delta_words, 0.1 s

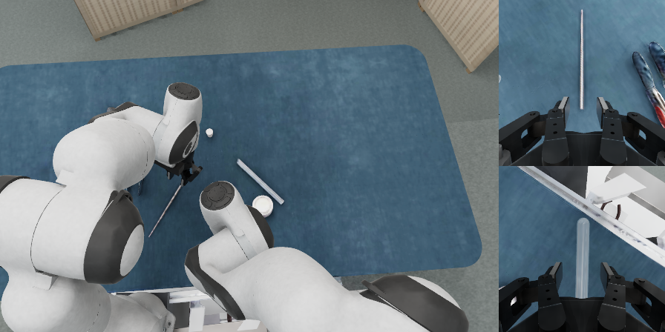R -8 1083 157, 14 98 -17, -79 0 -61, 46. L -188 1089 358, -17 94 -30, -88 -1 48, 34. Camera 1162, 1 94 34, 100 -1 0

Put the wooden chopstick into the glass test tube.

R right 1 down 7 near 2 cw 1 open 1 L right 2 down 2 tipaway 0 open 1
